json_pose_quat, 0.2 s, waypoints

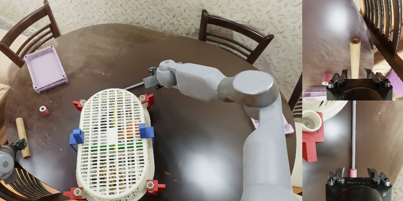R 742 -246 85, 59 5 -81, 80 10 59, 62. L 607 400 68, 64 8 -76, -13 99 0, 42. Camera 66 -25 1026, 50 -16 -85, -30 -95 0
{"right": {"position": [0.742, -0.246, 0.085], "rotation": [0.215, 0.633, 0.709, 0.225], "gripper": 0.062}, "left": {"position": [0.607, 0.400, 0.068], "rotation": [0.342, -0.060, 0.937, 0.020], "gripper": 0.042}}

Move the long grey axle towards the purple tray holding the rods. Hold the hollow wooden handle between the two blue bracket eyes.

{"right": {"position": [0.742, -0.246, 0.084], "rotation": [0.215, 0.632, 0.710, 0.223], "gripper": 0.059}, "left": {"rotation": [0.346, -0.057, 0.936, 0.022], "gripper": 0.043}}
